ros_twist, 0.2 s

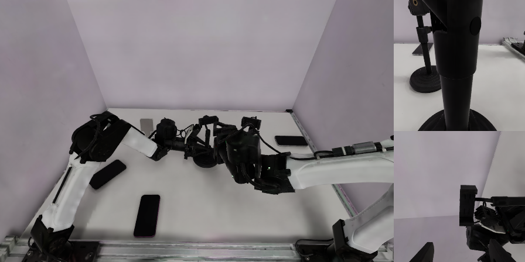R 274 -55 267, 95 27 -14, -13 -7 -99, 56. L 363 -34 101, -7 -99 -11, -100 7 3, 17. Camera -175 8 661, 75 0 -66, 1 -100 1

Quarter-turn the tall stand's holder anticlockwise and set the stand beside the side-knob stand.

right_twist: {linear: {x: 0.000, y: 0.000, z: 0.000}, angular: {x: 0.00, y: 0.00, z: 0.00}}
right_gripper: {position: 0.056}
left_twist: {linear: {x: 0.001, y: -0.001, z: 0.004}, angular: {x: 0.00, y: 0.00, z: 0.00}}
left_gripper: {position: 0.004}
